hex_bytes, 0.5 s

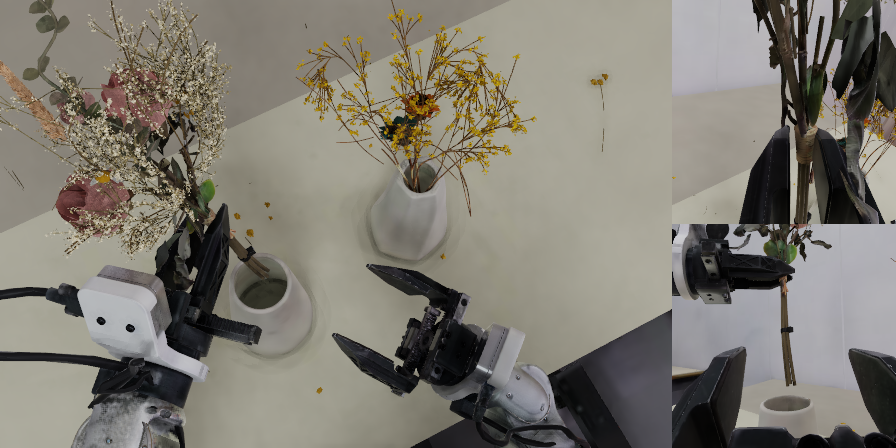R 21 655 143, -79 -50 35, 40 1 92, 59. L -88 558 186, 27 1 96, 94 -23 -26, 11. Camera 841, 0 95 31, 100 0 0

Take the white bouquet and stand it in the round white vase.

8027F87F8800800800447800800800800800800FFF
